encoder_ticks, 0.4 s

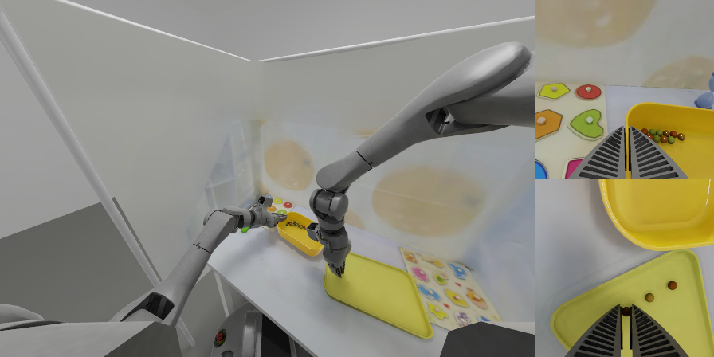R joints 51 -24 -149 -117 147 -43 -41, 211 -243 24, 0 -31 -95, 66 -71 23, 11. L joints 57 13 20 -102 -14 50 -25, 479 -62 53, 57 -66 -49, -68 -71 17, 4. Base. Camera -126 24 592, 89 0 -46, 0 -100 0
2623,1777,355,721,3725,1555,1577,11,2699,2195,2273,884,1891,2621,1763,4,0,0,2048

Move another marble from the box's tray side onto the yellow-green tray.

2622,1778,355,721,3724,1557,1577,24,2699,2195,2273,884,1891,2621,1763,0,0,0,2048
